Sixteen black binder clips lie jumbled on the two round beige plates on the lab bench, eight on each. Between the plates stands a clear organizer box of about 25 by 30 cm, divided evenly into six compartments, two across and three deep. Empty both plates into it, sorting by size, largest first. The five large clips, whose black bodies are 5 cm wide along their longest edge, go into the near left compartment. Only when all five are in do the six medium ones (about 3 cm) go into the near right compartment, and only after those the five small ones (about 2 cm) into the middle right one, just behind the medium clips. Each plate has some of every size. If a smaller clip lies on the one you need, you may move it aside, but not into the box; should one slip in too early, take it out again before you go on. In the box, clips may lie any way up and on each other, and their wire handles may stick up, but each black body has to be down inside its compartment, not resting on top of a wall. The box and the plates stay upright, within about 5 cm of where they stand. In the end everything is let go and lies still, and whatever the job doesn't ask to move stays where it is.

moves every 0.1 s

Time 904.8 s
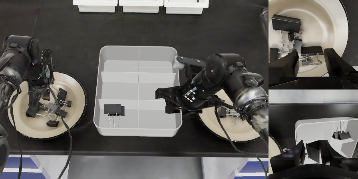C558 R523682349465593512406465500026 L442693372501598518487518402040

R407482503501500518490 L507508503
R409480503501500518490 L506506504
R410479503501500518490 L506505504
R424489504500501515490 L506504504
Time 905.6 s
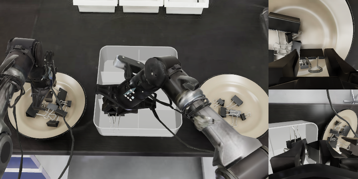C558 R485685351447585508415447499026 L442697373501599516489517402040

R489512503499500501490 L505499501
R490512502499500501490 L505499501
R491513500498500500490 L505499501
R491515499 L504499501
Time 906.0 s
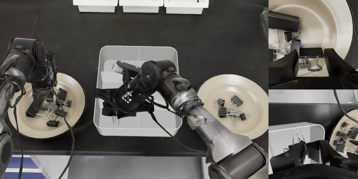C558 R484693352449586505414449501026 L443697373502599517488517402040

R491515499 L502499501
R491514500
R491515501502500502490
R490508500502500503490
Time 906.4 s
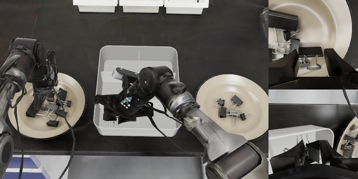C558 R484699352451587503413451502026 L443696374502598517488517402040

R491501500502500503490
R493499502502501503490
R493498502502501503490
R493498502502502503490
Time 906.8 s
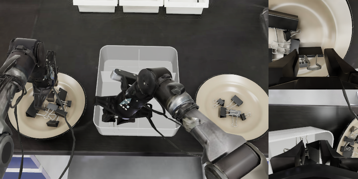C558 R483700351450587503413450500026 L443697374502598517488517402040

R494498502501502503490
R495497502
R497496501
R498497501
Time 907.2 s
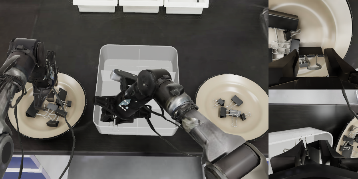C558 R482700352449586504414449501026 L443696374502598517488518402040

R498497500
R499497500
R499497500
R499498500
R499498500
R499498500
R500498500
R499498500
R500498500
R500498500
R500498500
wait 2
R500498500501500500514 L501500500500500500461
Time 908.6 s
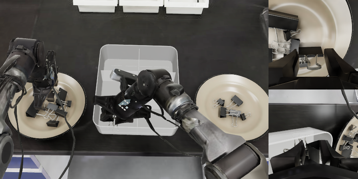C558 R482700352449586505414449502028 L443696374502598517488518402032

R500498500501500500509 L501500500500500500461
R500488499 L501500500500500500477
R500478499501500501500 L501500500500500500483
R506462499502501502500 L501491500501500500483
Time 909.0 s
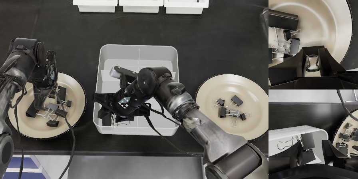C558 R482696352447585506415447502035 L443696374502598518488518402018

R513451499503502502500 L501483500503500500483
R539464506501509497500 L500467500507500499490
R564483513498515491500 L500455499509500499490
R583503518494519487500 L500454499510500499490
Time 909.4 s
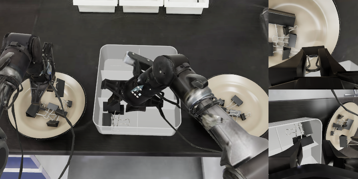C558 R489682353448584512415447506035 L444688374503597524488524404018

R590514519493520485500 L499459499509500499490
R591517518493521485500 L499477498505500500490
R591516517494521485500 L499491499
R590516515494521486500
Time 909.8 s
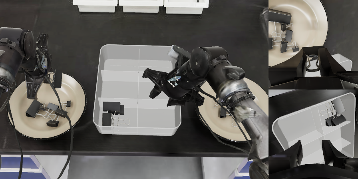C558 R521684359465592518414461532035 L444677374504595532489533406018

R591516514495522485500 L499502500
R591517512495522486500 L499502500
R592517511495522486500 L500502500
R592517511496522486500 L499502500
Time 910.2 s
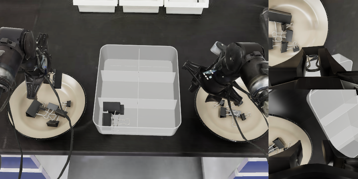C558 R549686364481596522420472554035 L444677374504595532489532406018

R593517511497522486500 L499502500
R587516510497520487500
R580515510497518488500
R566515508498515489500
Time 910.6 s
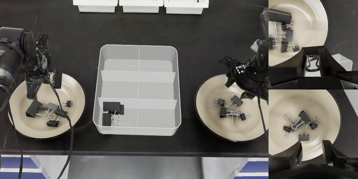C558 R571687367494597524431479569035 L444677374504595532489532406018

R554516506498512491500
R536515503497507493500
R522513502497503494500
R514512501497501495500
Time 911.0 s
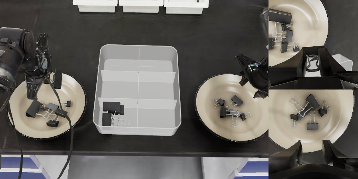C558 R582688369500597525437481575035 L444677374504595532489532406018

R512512499497501495500
R512513498497501495500
R512513498497501495500
R510511498497500496500
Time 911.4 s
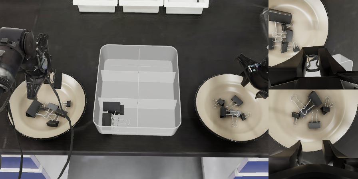C558 R584689368503597523437484576035 L444677374504595532489532406018

R506508498
R504504499
R502502499
R501501499
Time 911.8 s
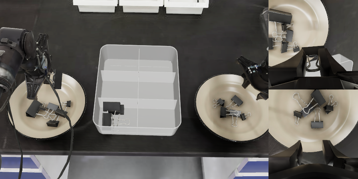C558 R585691368505597522436486576035 L444677374504595532489532406018

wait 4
L511499498500504498490
L522498496499509495490
L546495491500518491490
L566491486500526487490
